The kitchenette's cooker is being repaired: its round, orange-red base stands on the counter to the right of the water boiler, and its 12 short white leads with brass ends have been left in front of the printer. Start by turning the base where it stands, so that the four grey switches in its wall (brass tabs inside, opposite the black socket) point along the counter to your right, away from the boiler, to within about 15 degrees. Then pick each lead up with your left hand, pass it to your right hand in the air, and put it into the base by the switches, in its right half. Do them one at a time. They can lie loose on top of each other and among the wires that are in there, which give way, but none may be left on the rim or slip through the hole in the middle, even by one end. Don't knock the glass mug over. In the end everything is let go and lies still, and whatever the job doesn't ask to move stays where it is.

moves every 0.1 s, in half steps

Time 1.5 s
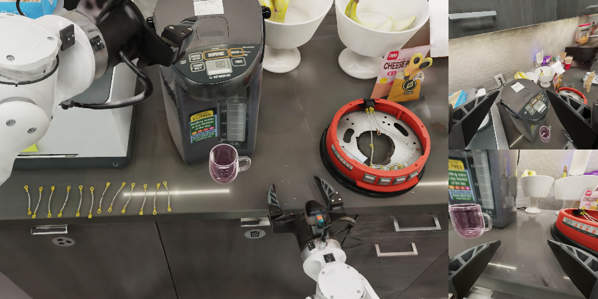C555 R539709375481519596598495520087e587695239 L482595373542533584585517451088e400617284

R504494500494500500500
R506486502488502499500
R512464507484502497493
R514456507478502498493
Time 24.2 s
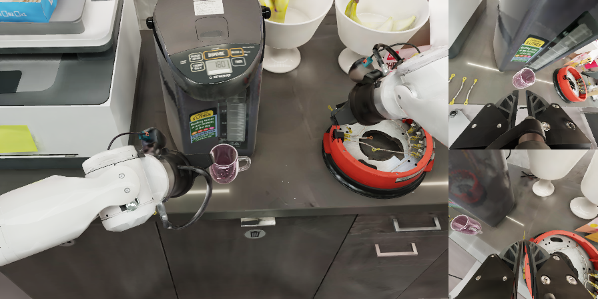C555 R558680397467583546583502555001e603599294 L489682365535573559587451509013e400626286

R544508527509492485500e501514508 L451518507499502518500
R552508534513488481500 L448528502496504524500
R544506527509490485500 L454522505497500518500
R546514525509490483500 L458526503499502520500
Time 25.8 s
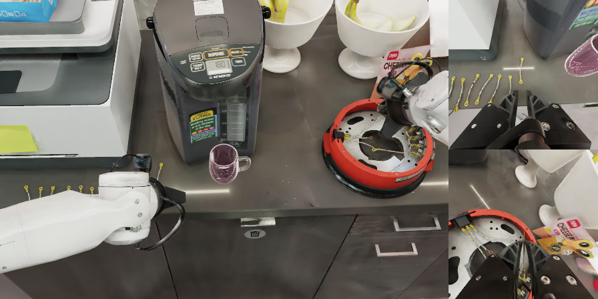C555 R588693414488576564555452568001e603608299 L466707363502584554600496502013e402628288

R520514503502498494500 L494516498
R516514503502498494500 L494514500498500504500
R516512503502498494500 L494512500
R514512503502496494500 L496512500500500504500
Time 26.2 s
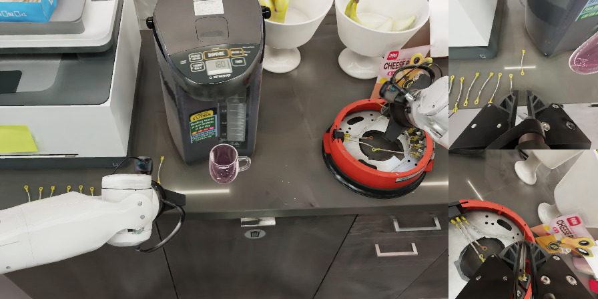C555 R591695415489575565551448568001e603609300 L465709363501585553600498501013e403628289

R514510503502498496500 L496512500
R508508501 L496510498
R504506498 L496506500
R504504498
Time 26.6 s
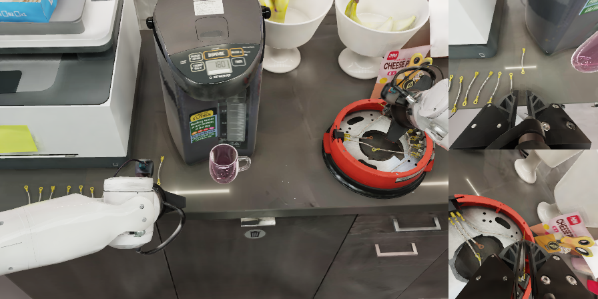C555 R592696415490575566551447568001e603609300 L465711363500585553600499501013e403629290

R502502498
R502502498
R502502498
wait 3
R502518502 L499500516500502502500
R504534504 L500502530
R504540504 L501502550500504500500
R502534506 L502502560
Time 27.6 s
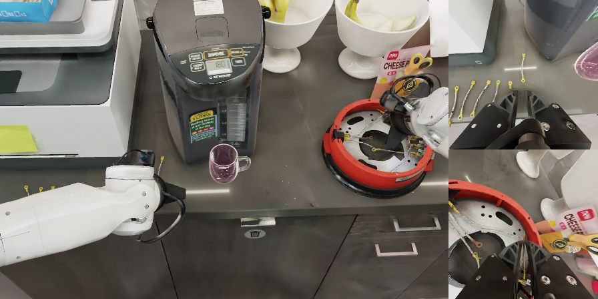C555 R594702415490575565550447568001e602613302 L465712370500585553600500499013e406629292

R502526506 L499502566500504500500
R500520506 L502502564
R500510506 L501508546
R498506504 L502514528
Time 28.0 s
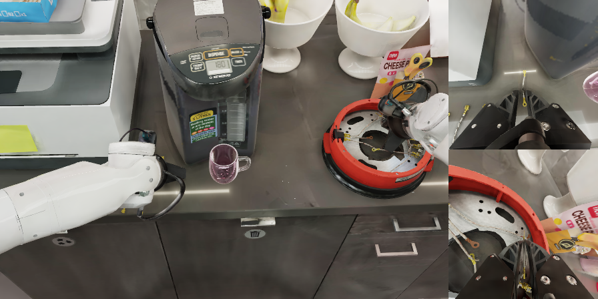C555 R594706416490575565550447568001e601615303 L464713381501585553600500498013e410629297

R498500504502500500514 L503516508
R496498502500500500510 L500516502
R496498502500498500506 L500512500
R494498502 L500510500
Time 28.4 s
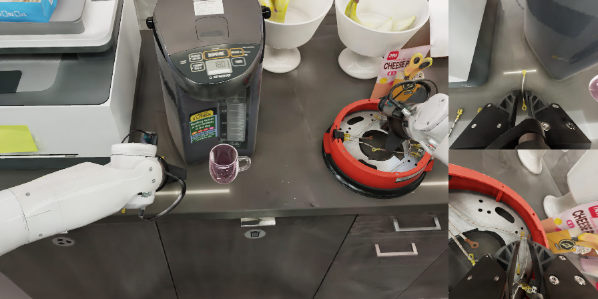C555 R594706416490575565550447568010e601615303 L465715381501585553600500498013e411631297

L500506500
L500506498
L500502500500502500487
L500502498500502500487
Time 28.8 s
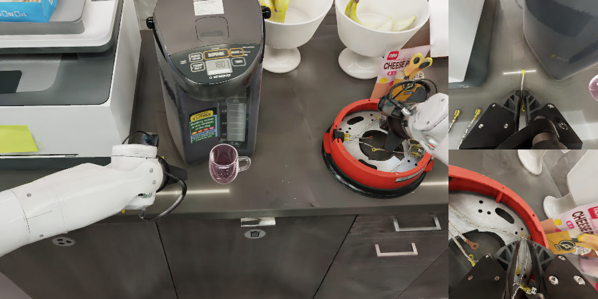C555 R594706416490575565550447569010e601615303 L465716382502585553600500497003e411631298

L498502498
L498502498
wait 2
R496484494 L498488498
R493466489 L498474498
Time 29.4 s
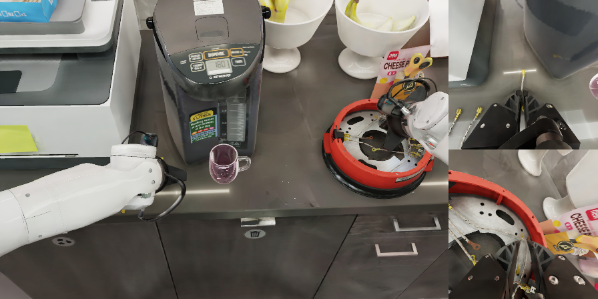C555 R593704416490575566550447569010e601614302 L464715381502585553600500497002e411630297

R485450479498504504500 L504454498502498496499
R478446470493506510500 L512442497503498490499
R460450463489510519500e524478468 L523432488503496480499
R451458460484516527500e524486470 L529426480506494474499
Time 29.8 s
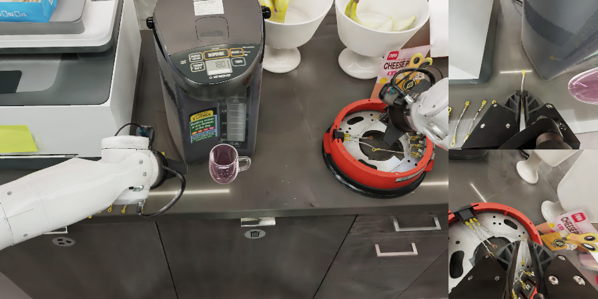C555 R588694409487578561559456568010e605608297 L467705378508584553600491499002e407627294

R439464458484516527505 L530432478506494476499
R439466460486512521505 L528440478503496480499
R445474462489510519500 L525446482503496484499
R447476462488512523500 L531444480505496480499
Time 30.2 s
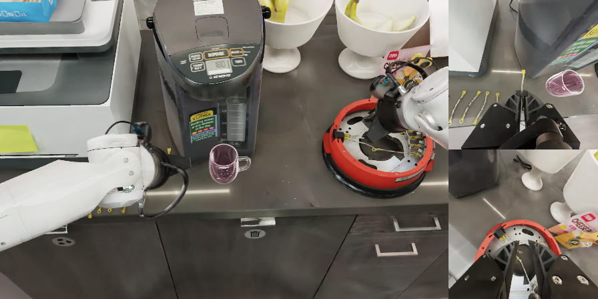C555 R578689403481581555570471566014e607606293 L472696373516582554598479503002e403626289

R445478458484516527500 L542440477506494474499
R464486473489510517500 L527458486503496482499
R462484473491510515500e515510489 L533464488503498482499
R452482463484514523500e517514485 L547460485504496476499
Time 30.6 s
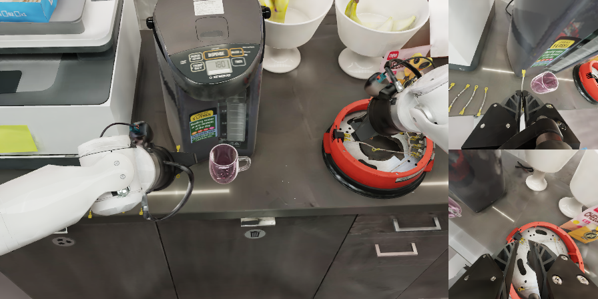C555 R570685396475583550579487560014e610606290 L478688370526579556594466506002e400625286

R458486473489508517500 L537468489505496484499
R464488473491510517506 L543474491503496484499e500514502
R453486461484516523506 L559472490504496476499e504518506
R464486471489508517500 L549480491503498482499
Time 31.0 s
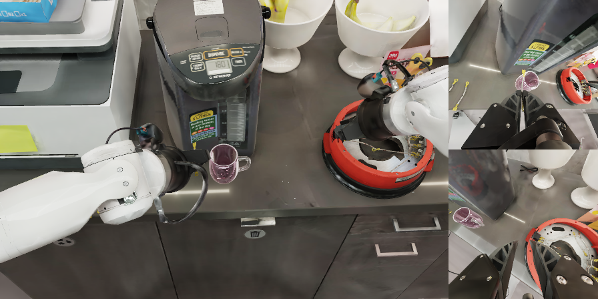C555 R559682389465583544585508552019e612607288 L488682367535572559587451508002e400627287

R464484475491508515500 L551486494503498484499
R458484467486514521500 L567484495504496478499
R462486471489508517500 L559488494501498482499
R464486471489510517500 L558492496501498482499
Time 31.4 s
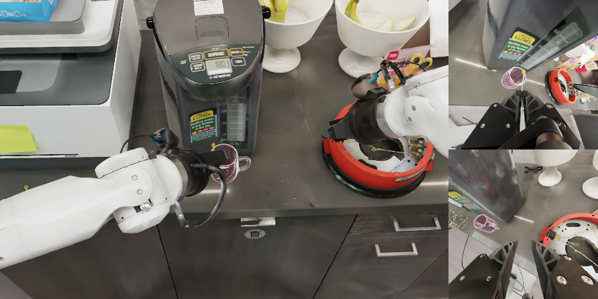C555 R552679383458581540587523544019e613607287 L499681366542567561580441511002e403629290

R456484465486514521500 L570488499504496478499
R464486471491510515500e503488490 L560492496503498484499
R460486471491508515506e501486492 L558494496503500484499
R450486462487510517506 L562490498503498482499
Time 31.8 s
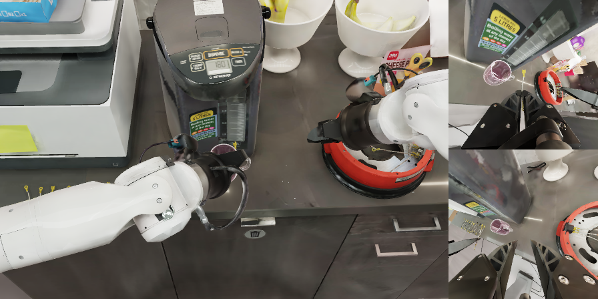C555 R545676379452579538586536536021e614606285 L508680366547561564573432511002e406632293

R447486460487510517500 L562492498501498482499
R452492469487512519500 L566490499503496480499
R458498475487512519500 L564492500503496480499
R467504480489510517500 L562492496501498482499
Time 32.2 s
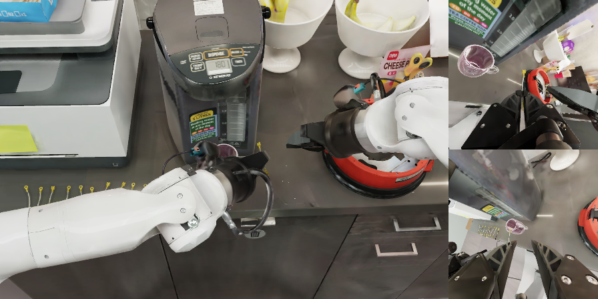C555 R534673372444575536583550525025e614605284 L520679365552554566563423513002e412636298

R483506487493506508500 L534492500501498490499
R486516497496502504500 L522494502
R482520503 L514492505502500496499
R482522505498502502500 L516492503502500494499
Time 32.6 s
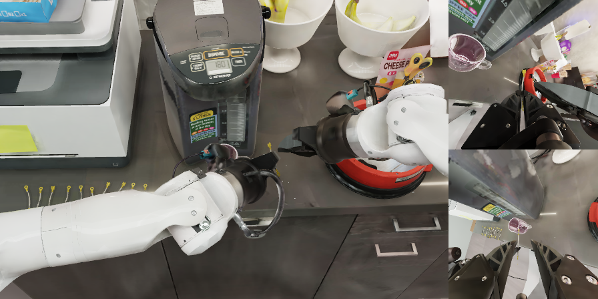C555 R530675372441573535581555521025e613606286 L526679365554552566560421513002e415638300

R484516505 L512492503502498494499
R486514503498502502500 L510494503
R488512503 L510492503
R490510503498500502500 L510492503
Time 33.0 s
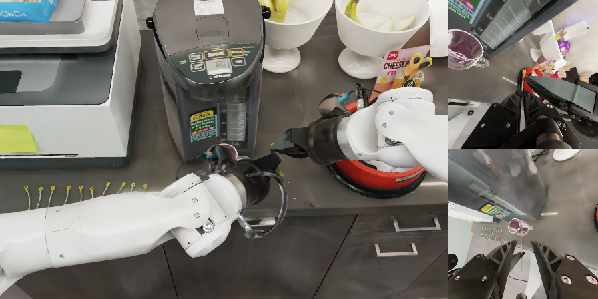C555 R527678373441573535581556520025e612606288 L527679365555550567558420513002e416639300

R490510501498500504500e499512508 L510492503502500496499
R492510503e499512508 L510492505
R496508502 L506492504
L504492504
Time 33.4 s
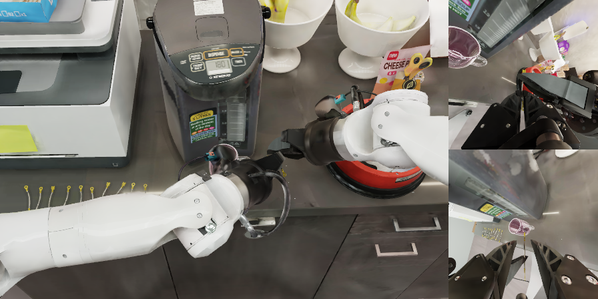C555 R525680373440572534580557519025e611607290 L528679365556550567557419513002e417640301

L502492504
L502492504
L504492504
L502494502
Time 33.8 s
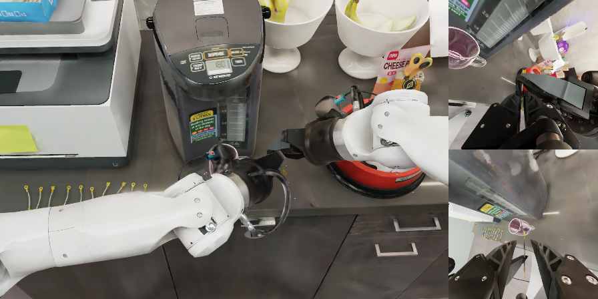C555 R525680373440572534580557519025e611607290 L529678365556549567557419513002e417640301

hold
hold
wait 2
R502500500498502500489
R502498500498502500489
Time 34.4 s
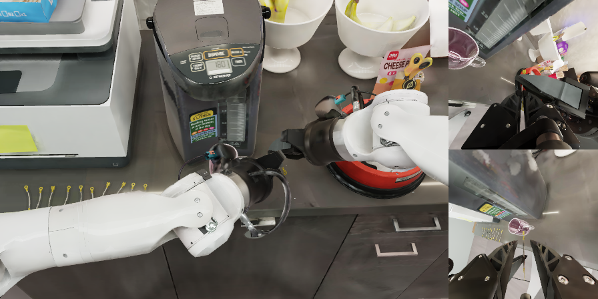C555 R526680373440572534580557518018e611607290 L529678365556549567557418513002e417640301

R502496500500500500479
R502496502500500500485
R502498502
hold
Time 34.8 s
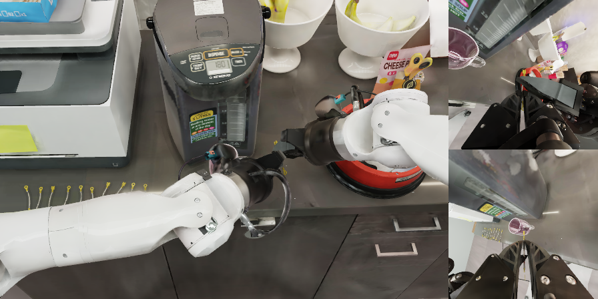C555 R525680373440573534580557518001e611607290 L529678365556549567557418513002e417639301

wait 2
L500500500500500498514
L500500500500500500512
R511500509504498494500 L491494489500500500508
R521500514507494490500 L483488479
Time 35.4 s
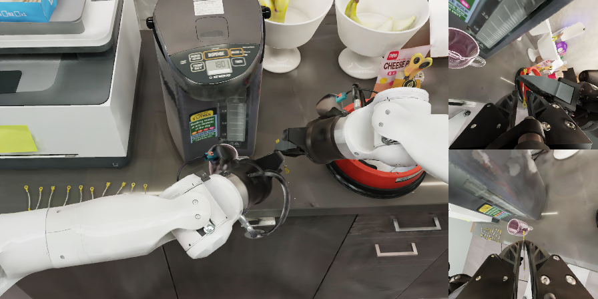C555 R527679374442573535581555520001e611607290 L528677364556548567556418512013e415639300

R534500524509490485500 L463488481499500508500
R546500533513488481500 L449492486497502516500
R551500540515488479500 L434498497497504520500
R552500538514488479500 L425504505499502520500
